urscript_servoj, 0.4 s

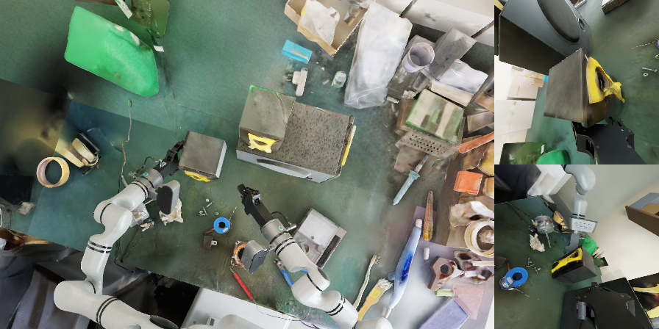R joints 62 115 -115 -88 -142 -46 130, 395 215 199, 41 81 -42, 59 12 80, 0. L joints 5 -75 82 90 101 51 -82, 408 422 74, 69 -17 -71, -73 -15 -67, 64. Camera 380 193 1592, 6 3 -100, 45 -90 0
servoj([1.0786, 2.0140, -2.0156, -1.5445, -2.4766, -0.7952, 2.2603]) # right
rq_move(255) # right
servoj([0.0824, -1.3166, 1.4397, 1.5641, 1.7701, 0.8967, -1.4341]) # left
rq_move(0) # left

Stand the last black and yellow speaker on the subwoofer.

servoj([1.1002, 2.0361, -2.1040, -1.4550, -2.5250, -0.6874, 2.3200]) # right
servoj([0.1273, -1.3354, 1.4176, 1.5769, 1.7305, 0.8697, -1.3519]) # left
